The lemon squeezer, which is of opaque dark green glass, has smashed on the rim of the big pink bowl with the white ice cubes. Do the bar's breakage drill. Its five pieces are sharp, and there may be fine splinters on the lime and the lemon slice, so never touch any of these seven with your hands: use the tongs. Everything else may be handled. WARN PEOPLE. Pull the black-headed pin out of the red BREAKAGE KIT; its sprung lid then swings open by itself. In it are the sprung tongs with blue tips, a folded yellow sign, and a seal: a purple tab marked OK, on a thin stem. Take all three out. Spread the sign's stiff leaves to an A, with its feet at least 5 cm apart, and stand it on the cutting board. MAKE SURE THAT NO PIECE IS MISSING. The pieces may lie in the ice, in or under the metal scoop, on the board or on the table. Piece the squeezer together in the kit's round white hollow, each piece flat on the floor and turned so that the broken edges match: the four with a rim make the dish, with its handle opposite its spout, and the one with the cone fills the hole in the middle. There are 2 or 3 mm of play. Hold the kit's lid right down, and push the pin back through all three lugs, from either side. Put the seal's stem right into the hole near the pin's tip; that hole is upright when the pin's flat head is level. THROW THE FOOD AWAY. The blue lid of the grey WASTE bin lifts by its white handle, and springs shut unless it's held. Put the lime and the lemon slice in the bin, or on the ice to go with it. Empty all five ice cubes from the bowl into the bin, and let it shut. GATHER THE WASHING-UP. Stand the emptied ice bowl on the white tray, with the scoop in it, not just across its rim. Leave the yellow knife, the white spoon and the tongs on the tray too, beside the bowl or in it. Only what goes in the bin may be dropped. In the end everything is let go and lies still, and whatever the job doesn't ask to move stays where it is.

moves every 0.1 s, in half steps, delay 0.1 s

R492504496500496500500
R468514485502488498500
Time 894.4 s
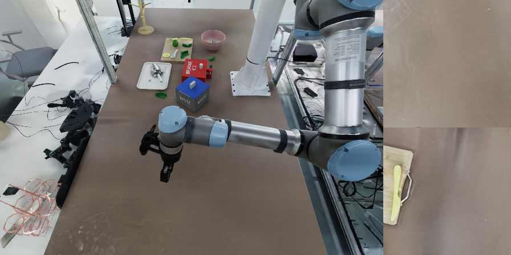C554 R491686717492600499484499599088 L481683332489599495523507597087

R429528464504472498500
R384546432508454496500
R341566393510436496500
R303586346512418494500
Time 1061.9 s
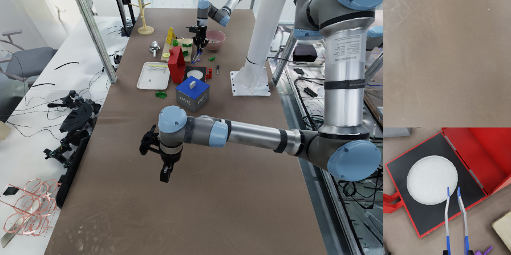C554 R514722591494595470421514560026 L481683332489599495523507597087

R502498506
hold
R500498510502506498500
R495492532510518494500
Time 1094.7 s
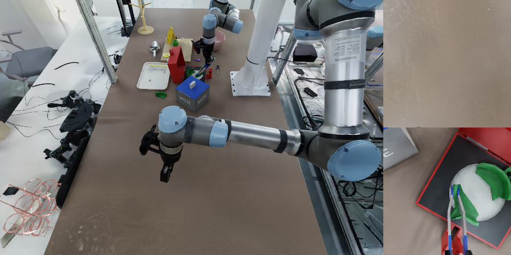C554 R527719546502600506460495591023 L481683332489599495523507597087

R500518504
R500518504
R500516502
R500516502
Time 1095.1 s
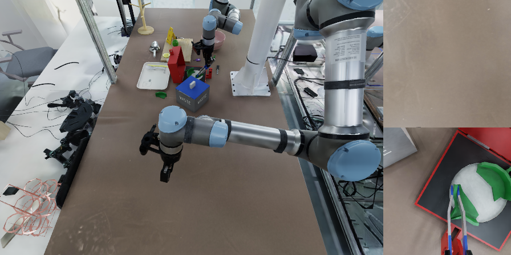C554 R527721546502600507459495591023 L481683332489599495523507597087

R500514502
R502514504
R502512504
R502512504
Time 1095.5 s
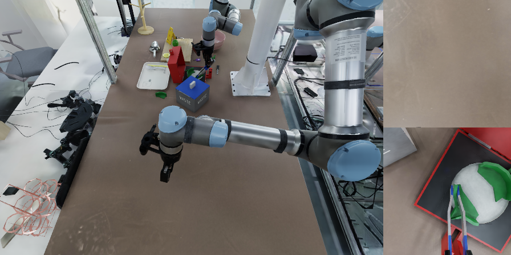C554 R527722546502600507459495591023 L481683332489599495523507597087

R500512504
R502510502
R502510502
R504510500
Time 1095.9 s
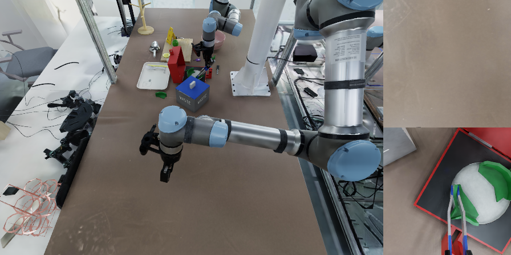C554 R528723546502600507459495591023 L481683332489599495523507597087

R504510500
R504508500
R504508500
R506508500
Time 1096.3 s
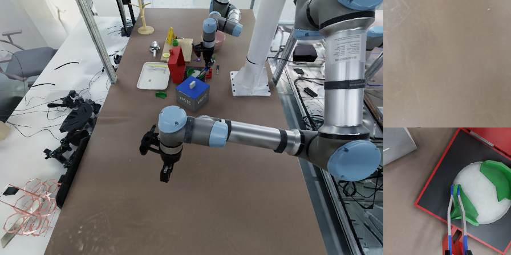C554 R528724546502600507459495591023 L481683332489599495523507597087

R504506500
R504504502
R502504502
R502502502
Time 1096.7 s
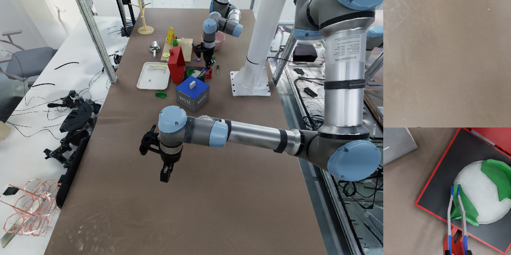C554 R528725546502600507459495591023 L481683332489599495523507597087

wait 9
R500500500502500500514
R500500500502500500505
R500500500502500500505
R500500498500500500505
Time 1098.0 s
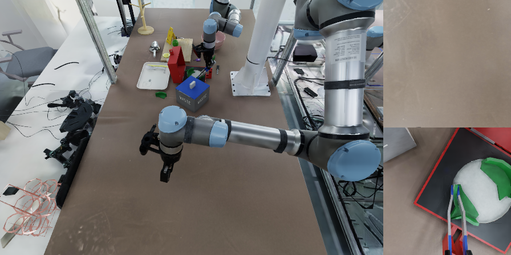C554 R529725546502600507460494591026 L481683332489599495523507597087

hold
hold
hold
hold
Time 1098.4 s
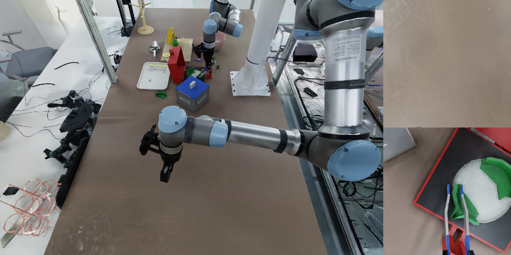C554 R529725546502600507460494591028 L481683332489599495523507597087

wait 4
R500488500
R500476502
R500466502
R498456500
R496452502
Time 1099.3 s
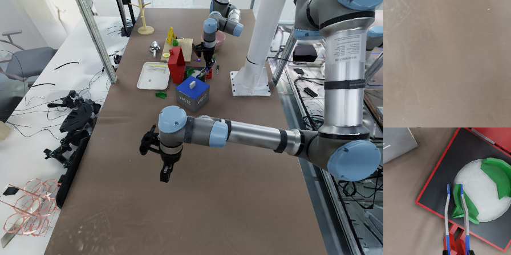C554 R529723546503600507459494591028 L481683332489599495523507597087

R496460500
R498470502
R498480502
R498488502
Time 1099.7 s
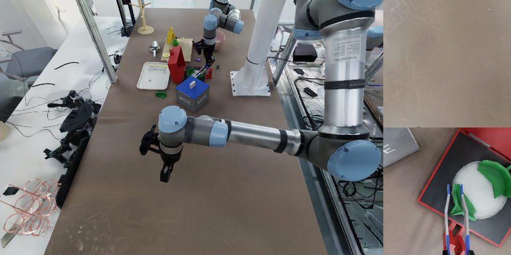C554 R529719546503600507460494591028 L481683332489599495523507597087

R498492502
R498496500
R498496500
hold
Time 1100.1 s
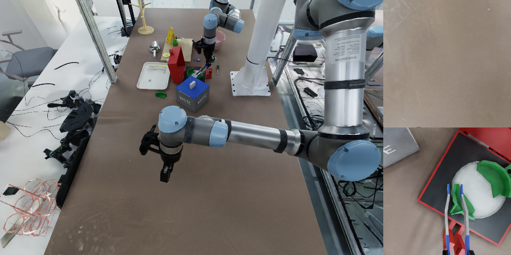C554 R529718546503600507460494591028 L481683332489599495523507597087

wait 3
R507498518500496500500
R524492563500488498500
R548482627502478496500
R574464686502468494500
R593446723502462492500
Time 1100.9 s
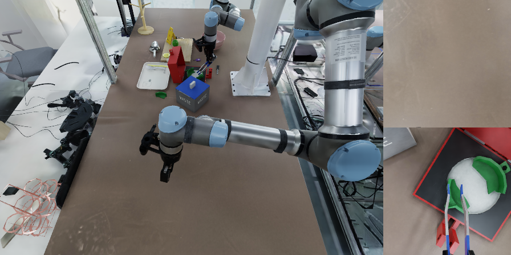C554 R531716552503600507456495589028 L481683332489599495523507597087

R578452682500468494500
R577444672500470494500
R560450632500476494500
R545462593500482496500
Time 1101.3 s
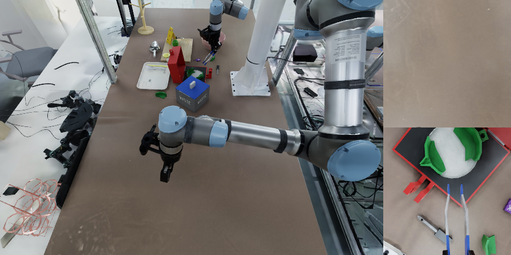C554 R540710575504600508444496582028 L481683332489599495523507597087

R530476559500488498500
R517488533500494498500
R511496518
R506500508
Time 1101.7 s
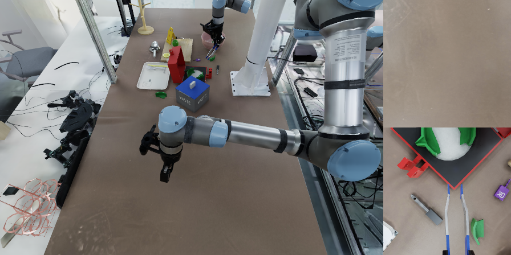C554 R544706584505600508439497579028 L481683332489599495523507597087

R504500504
hold
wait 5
R504508512502498500500
R517522539500492498500
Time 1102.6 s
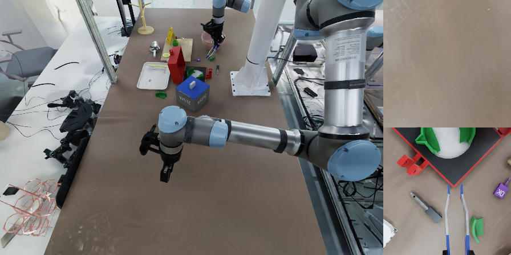C554 R545706585505600508439497579028 L481683332489599495523507597087

R534540581500486498500
R552552624500478496500
R567556662500470496500
R578548686500466494500
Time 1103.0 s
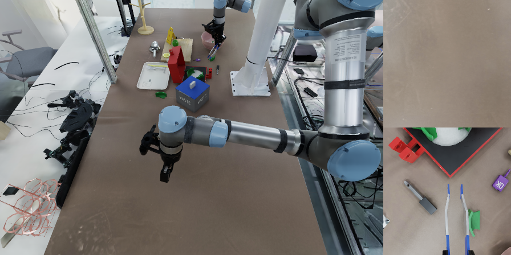C554 R548710593506599509435497576028 L481683332489599495523507597087

R578532688500466494500
R571516670500468494500
R556504632500476496500
R537498589500484498500
